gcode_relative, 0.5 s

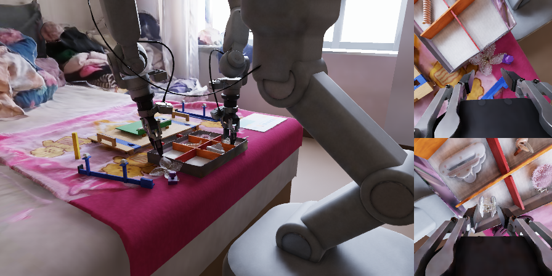R 224 -35 27, -1 0 -100, 90 -44 -1, 45. L 271 293 84, -8 -17 -98, -89 46 -1, 58. Camera -461 948 466, 59 -73 -33, -78 -63 0

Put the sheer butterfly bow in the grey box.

T1 G91 G1 X0.5 Y0.0 Z46.5 A0.1 B-0.1 C0.1 S46.2
T2 G91 G1 X5.8 Y5.7 Z-32.6 A-9.5 B4.9 C-6.4 S54.4
